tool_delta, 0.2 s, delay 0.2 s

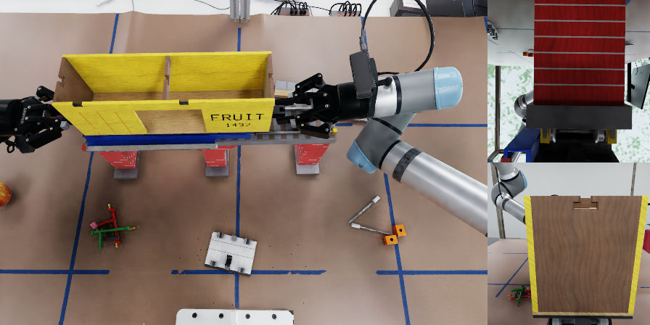R 81 570 321, -97 26 -3, -3 0 100, 38. L -336 573 311, 100 0 3, -3 1 100, 21. Camera 806, 1 94 35, 100 -1 0

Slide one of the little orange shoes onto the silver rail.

R501499472499500501501 L500500500500500500479
